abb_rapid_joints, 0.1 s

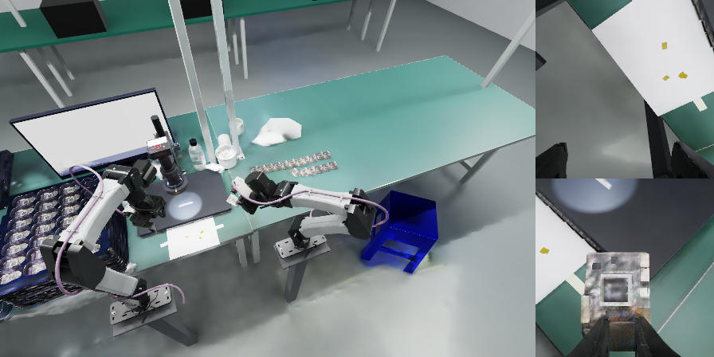R joints 44 46 30 -26 1 0, 196 -125 162, 55 50 -67, 68 -73 1, 13. L joints -32 82 81 -91 8 -86, 176 172 220, -10 -11 -99, 81 -58 -2, 54. Camera -377 -16 1021, 58 -23 -78, -37 -93 0
T_ROB_R: MoveAbsJ [43.8,46.0,30.3,-26.2,0.8,-0.1], vmax, fine, tool0;
T_ROB_R: g_MoveTo 13.4;
T_ROB_L: MoveAbsJ [-31.9,81.9,81.3,-90.8,8.2,-86.2], vmax, fine, tool0;
T_ROB_L: g_MoveTo 53.7;

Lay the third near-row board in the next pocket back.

T_ROB_R: MoveAbsJ [54.9,49.2,30.9,-19.0,8.1,6.3], vmax, fine, tool0;
T_ROB_R: g_MoveTo 7.0;
T_ROB_L: MoveAbsJ [-38.4,87.3,85.8,-88.9,9.6,-90.3], vmax, fine, tool0;
T_ROB_L: g_MoveTo 54.8;
